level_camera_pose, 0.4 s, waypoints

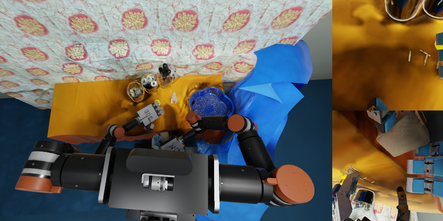R -2 1227 195, -28 55 79, 96 11 26, 41, tips -98 -59 140, -111 -128 142, -71 -124 130, -45 -140 127. L -123 1194 316, -45 89 10, 39 10 92, 118, tips -103 43 146, -142 182 139, -112 198 138, -80 209 137. Camera 1238, 0 95 31, 100 0 0
R499807299472555579596511526041t500500500i500500500m500500500r500500500 L469799329455589510539510592118t500500500i500500500m500500500r500500500

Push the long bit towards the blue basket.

R500807299473555579596511525039t499500500m500499500 L471798329455589510539510591119m501498501
